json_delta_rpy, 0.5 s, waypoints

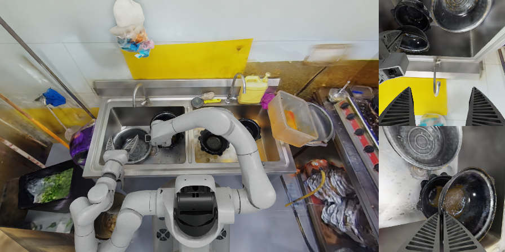R 443 154 251, 48 2 -88, 88 5 48, 4. L 326 337 464, 93 0 -37, -1 100 -4, 119. Camera -133 26 1339, 51 -1 -86, -1 -100 1

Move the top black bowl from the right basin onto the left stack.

{"right": {"position": {"x": -0.5, "y": -1.7, "z": -77.8}, "rotation": {"roll": 3.5, "pitch": -1.3, "yaw": -6.0}, "grip": 0.00}}
